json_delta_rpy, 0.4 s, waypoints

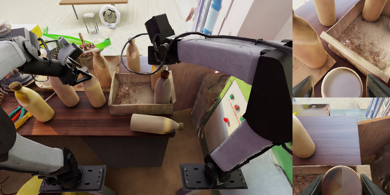R 415 -77 199, 77 0 -64, -1 -100 0, 40. L 334 223 193, 50 -59 -63, -77 -64 -1, 60. Camera -97 -19 568, 62 0 -78, -1 -100 -2

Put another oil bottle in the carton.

{"right": {"position": {"x": 4.2, "y": 0.3, "z": -2.0}, "rotation": {"roll": 0.3, "pitch": 0.2, "yaw": 1.0}, "grip": 0.00}, "left": {"position": {"x": 0.0, "y": -1.3, "z": -3.5}, "rotation": {"roll": 0.2, "pitch": 1.2, "yaw": 0.6}}}
